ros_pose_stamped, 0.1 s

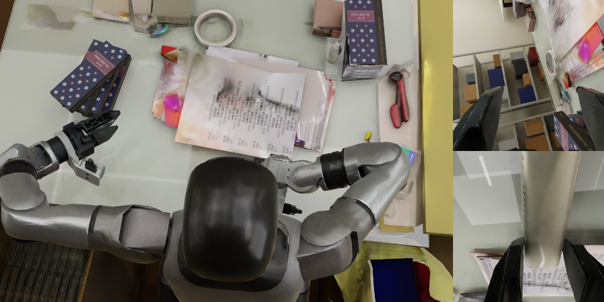R 208 -70 43, 31 -2 -95, 8 100 0, 30. L 237 254 156, 66 -71 -26, -10 26 -96, 62. Camera -145 -7 1166, 32 4 -95, 11 -99 0
right_pose: {position: {x: 0.2078, y: -0.0696, z: 0.0432}, orientation: {x: 0.037, y: 0.987, z: -0.004, w: 0.156}}
right_gripper: {position: 0.0304}
left_pose: {position: {x: 0.2371, y: 0.2542, z: 0.1556}, orientation: {x: -0.251, y: 0.753, z: -0.554, w: 0.251}}
left_gripper: {position: 0.0620}

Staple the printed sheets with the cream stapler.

right_pose: {position: {x: 0.2221, y: -0.0726, z: 0.0404}, orientation: {x: 0.040, y: 0.988, z: -0.009, w: 0.149}}
right_gripper: {position: 0.0000}
left_pose: {position: {x: 0.2371, y: 0.2541, z: 0.1555}, orientation: {x: -0.250, y: 0.753, z: -0.554, w: 0.251}}
left_gripper: {position: 0.0623}
